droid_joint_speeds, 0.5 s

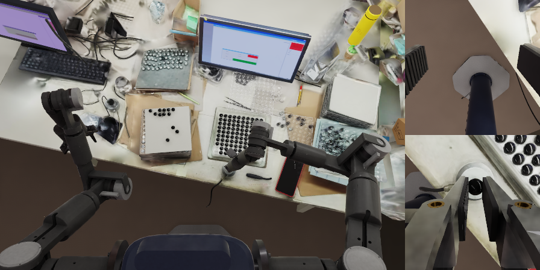R joints -29 69 20 -106 59 95 37, 397 -142 119, 16 14 -98, 63 -77 0, 13. L joints -129 -105 88 -104 23 145 -31, 445 422 198, -7 1 -100, 66 -75 -6, 75. Camera 45 -36 1356, 36 1 -93, 0 -100 -1

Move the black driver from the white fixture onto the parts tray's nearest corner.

[-0.01, 0.14, 0.03, 0.34, -0.07, -0.08, -0.20, 0.90, 0.00, 0.00, 0.00, 0.00, 0.00, 0.00, 0.00, 0.00]
